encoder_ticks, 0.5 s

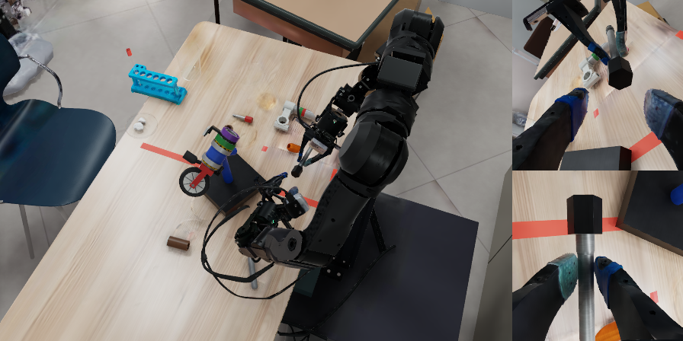R joints 2 51 -59 109 -2 11 -21, 169 -38 99, 33 58 -74, 94 -12 33, 12. L joints -21 -36 62 54 34 6 -74, 177 42 117, -10 -99 -14, -64 17 -75, 40. Camera -20 739 1240, 21 -52 -83, -93 -38 0
2065,2629,1372,3286,2022,2175,1815,12,1813,1642,2757,2662,2437,2112,1203,40

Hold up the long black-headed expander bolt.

2067,2628,1376,3292,2022,2179,1822,0,1813,1642,2757,2661,2437,2113,1204,41
